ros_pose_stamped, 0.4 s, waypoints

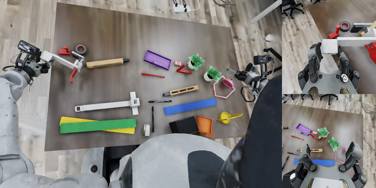R 434 -469 267, 82 16 -56, 19 -98 0, 121. L 513 438 75, 77 -39 -49, -45 -89 0, 48. Camera 141 208 875, 24 -26 -94, -6 -96 26
right_pose: {position: {x: 0.4340, y: -0.4689, z: 0.2674}, orientation: {x: -0.879, y: -0.083, z: -0.468, w: 0.045}}
right_gripper: {position: 0.1206}
left_pose: {position: {x: 0.5130, y: 0.4376, z: 0.0753}, orientation: {x: 0.841, y: -0.201, z: 0.489, w: 0.117}}
left_gripper: {position: 0.0479}

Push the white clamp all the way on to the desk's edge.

left_pose: {position: {x: 0.4976, y: 0.4257, z: 0.1574}, orientation: {x: 0.871, y: -0.321, z: 0.370, w: -0.031}}
left_gripper: {position: 0.0036}
